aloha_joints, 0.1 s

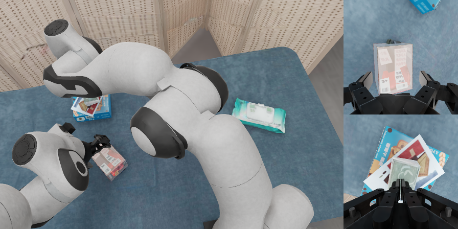R joints 25 44 11 -83 -9 126 152, 599 154 91, -1 0 -100, -36 93 1, 2. L joints -23 -21 0 -174 -49 165 -54, 323 132 120, 19 -29 -94, 50 -79 35, 82. Camera 9 -48 999, 42 -9 -90, -20 -98 0
[-0.394, -0.374, -0.001, -3.044, -0.847, 2.884, -0.940, 0.96, 0.444, 0.773, 0.189, -1.440, -0.152, 2.195, 2.660, 0.02]

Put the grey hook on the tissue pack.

[-0.394, -0.374, -0.001, -3.044, -0.847, 2.884, -0.940, 0.96, 0.470, 0.792, 0.161, -1.408, -0.143, 2.189, 2.664, 0.01]
